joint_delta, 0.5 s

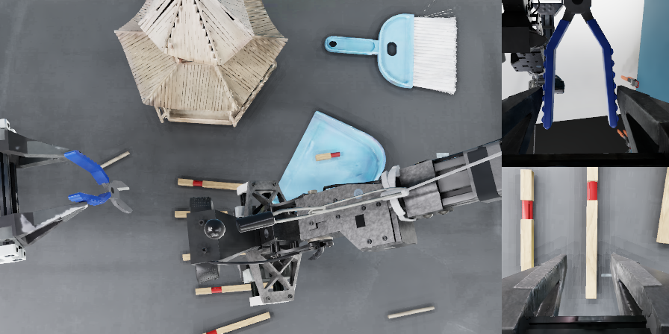R joints 9 23 17 1 25 0, -69 14 26, -5 41 -91, 99 14 0, 30. L joints -40 -36 79 113 57 42, -16 197 198, 20 -97 -13, 98 20 -1, 53. Camera -171 -8 809, 27 1 -96, 2 -100 -1

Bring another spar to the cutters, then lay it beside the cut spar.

R501514503489483520501 L500500500500500500497
